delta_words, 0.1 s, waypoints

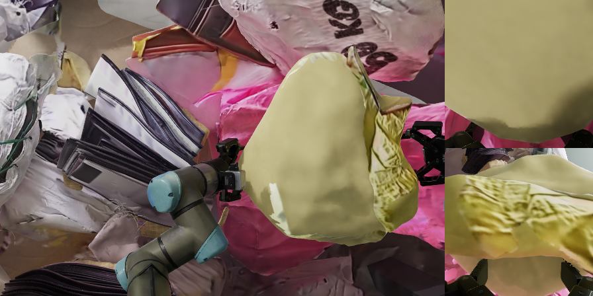R 395 1072 69, -85 53 -2, -25 -37 90, 88. L 48 1163 50, 56 80 22, 6 22 -97, 88. Camera 1240, -1 100 8, 100 1 0

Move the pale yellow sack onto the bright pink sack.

R right 2 down 22 tipaway 0 L right 6 down 18 away 4 tipaway 0
